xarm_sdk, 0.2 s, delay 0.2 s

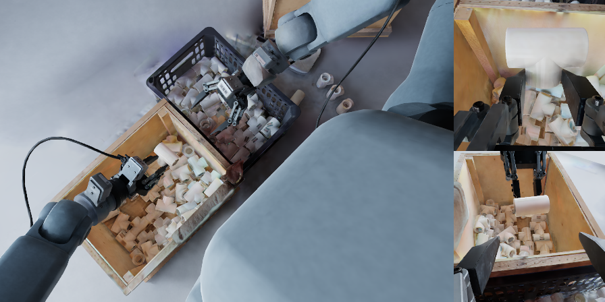R 337 -105 338, 16 85 -50, 99 -13 10, 79. L 351 33 259, 2 -77 -63, -100 -6 4, 32. Camera 108 38 1188, 15 -15 -98, -70 -71 0
right.set_servo_cartesian([337.5, -105.3, 338.4, 168.3, -59.6, 92.6])
right.set_gripper_position(663)
left.set_servo_cartesian([351.2, 32.8, 258.5, 176.5, -50.5, -83.9])
left.set_gripper_position(272)

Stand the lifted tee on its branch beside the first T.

right.set_servo_cartesian([341.8, -84.6, 340.1, 167.5, -59.1, 94.8])
right.set_gripper_position(675)
left.set_servo_cartesian([356.2, 14.4, 279.3, 183.4, -54.0, -95.9])
left.set_gripper_position(0)
